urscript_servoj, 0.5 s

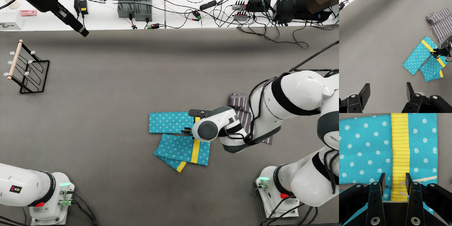R joints 35 14 18 -148 -64 158 120, 256 -164 32, 29 -3 -96, -11 -99 0, 38. L joints -15 -16 -6 -103 -20 99 28, 451 264 542, 7 -36 -93, -74 -64 19, 63. Camera -66 -7 1043, 39 -2 -92, -3 -100 1
servoj([0.6126, 0.2433, 0.3210, -2.5764, -1.1108, 2.7501, 2.0998]) # right
rq_move(145) # right
servoj([-0.2533, -0.2773, -0.0963, -1.8033, -0.3436, 1.7239, 0.4956]) # left
rq_move(73) # left

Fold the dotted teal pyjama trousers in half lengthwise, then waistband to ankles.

servoj([0.6268, 0.2868, 0.2993, -2.5561, -1.1767, 2.7522, 2.1589]) # right
rq_move(74) # left
